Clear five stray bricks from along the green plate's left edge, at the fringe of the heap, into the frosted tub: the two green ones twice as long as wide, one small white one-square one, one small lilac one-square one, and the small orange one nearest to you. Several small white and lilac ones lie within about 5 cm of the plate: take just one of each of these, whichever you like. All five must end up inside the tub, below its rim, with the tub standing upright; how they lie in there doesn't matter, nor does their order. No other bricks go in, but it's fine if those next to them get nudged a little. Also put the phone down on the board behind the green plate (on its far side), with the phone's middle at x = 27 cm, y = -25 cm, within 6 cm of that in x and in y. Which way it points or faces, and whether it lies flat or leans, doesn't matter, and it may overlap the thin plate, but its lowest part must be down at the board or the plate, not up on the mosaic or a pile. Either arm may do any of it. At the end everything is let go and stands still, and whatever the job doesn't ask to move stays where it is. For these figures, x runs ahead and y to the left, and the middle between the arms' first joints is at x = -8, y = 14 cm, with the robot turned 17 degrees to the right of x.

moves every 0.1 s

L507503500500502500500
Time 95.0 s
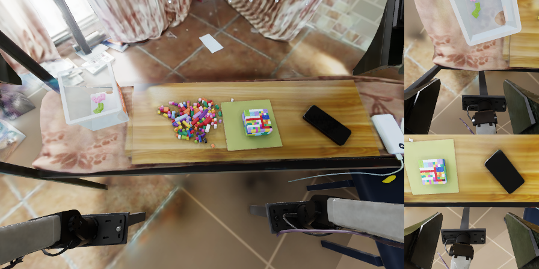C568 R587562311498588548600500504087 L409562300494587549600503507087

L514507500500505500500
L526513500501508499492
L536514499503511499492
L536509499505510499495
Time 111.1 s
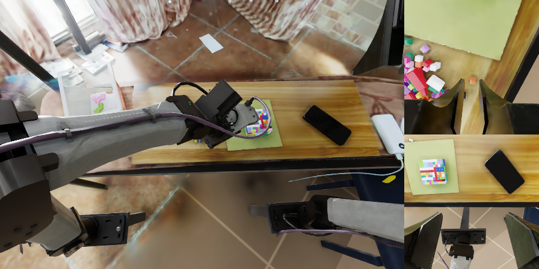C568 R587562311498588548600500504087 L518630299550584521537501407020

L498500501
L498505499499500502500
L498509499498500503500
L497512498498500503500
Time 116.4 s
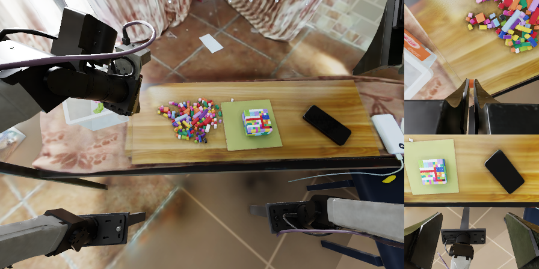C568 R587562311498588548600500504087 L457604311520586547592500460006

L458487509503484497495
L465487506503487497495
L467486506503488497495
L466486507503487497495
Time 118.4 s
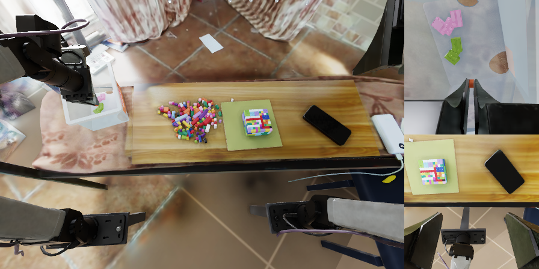C568 R587562311498588548600500504087 L416623326498593537599498511006

L497510524505499501495
L498506522506498501495
L498506521506498502495
L497507518505498502495
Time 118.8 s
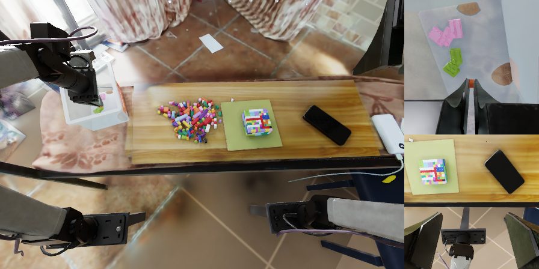C568 R587562311498588548600500504087 L415629329497593536599499511006

L499505516505498502495
L499504514505497501495
L499503512504497501495
L499504510504497501495
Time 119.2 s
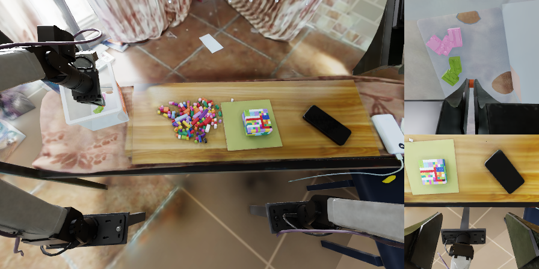C568 R587562311498588548600500504087 L415631331496593537599500512006

L500506509503498501495
L500506508503498501495
L500505506502498500495
L499503505502498500495
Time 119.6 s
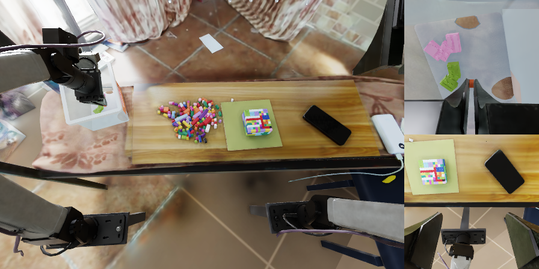C568 R587562311498588548600500504087 L416633332495593538599500512006

L499501504502498500495
L499499504502498500495
L499499504502498500495
L499499504502498500495
L499499504502498500495
L499499504502498500495
L499499503
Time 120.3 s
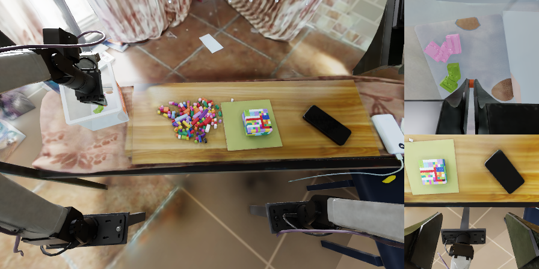C568 R587562311498588548600500504087 L416633333495592538599500513006

L499499503
hold
hold
hold
L500500500501499500516
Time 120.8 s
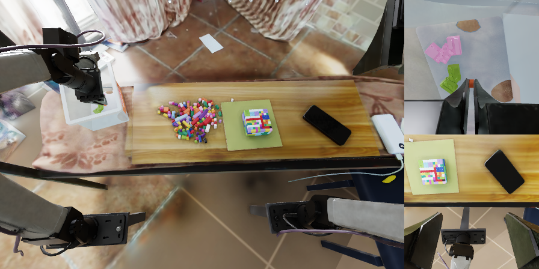C568 R587562311498588548600500504087 L416633333495592539599500514007

L500500500501499500516
L500500500500500500513
hold
hold
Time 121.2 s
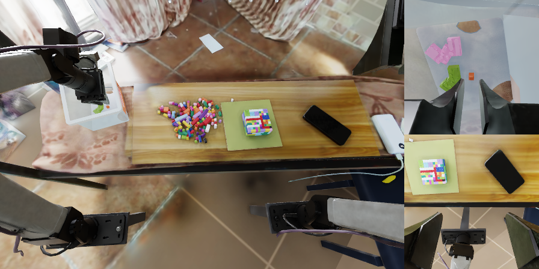C568 R587562311498588548600500504087 L415633334494592539599500514021

hold
L500491498501500500500
L500483497502500500500
L501462492505500501500
L501442488507500501500
L502422481510500501500
L503414476512500501500
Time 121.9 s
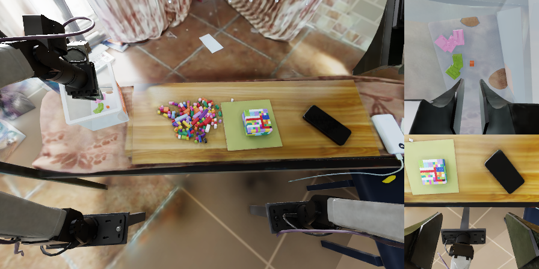C568 R587562311498588548600500504087 L416620331494589546599500514021

L512423474511501501500
L520435474509503501500
L532457479505510501500
L539472483502517500500
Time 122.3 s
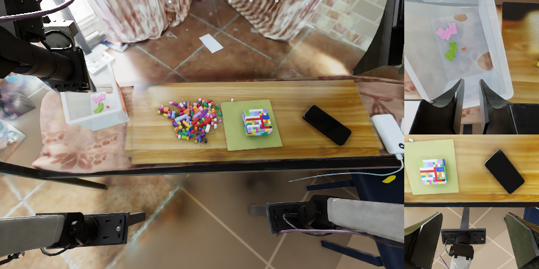C568 R587562311498588548600500504087 L423604326496584554600500508021

L542483489501520500500
L544486492502522500500
L539486494503520500500
L541487495503521499500
